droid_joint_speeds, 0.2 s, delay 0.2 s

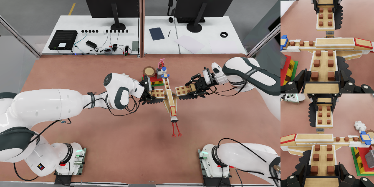R joints -2 -22 7 -145 54 114 -122, 398 -318 319, -3 70 -71, 99 13 9, 71. L joints -38 9 -23 -122 -51 168 72, 368 -78 313, 15 -69 -70, -99 -13 -9, 71. Camera 1 -1 1046, 44 1 -90, 1 -100 -1

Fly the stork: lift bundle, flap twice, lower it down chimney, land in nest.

[0.01, 0.04, 0.00, -0.04, 0.03, 0.06, -0.05, 0.65, 0.02, 0.05, -0.04, 0.00, -0.05, 0.05, 0.06, 0.65]
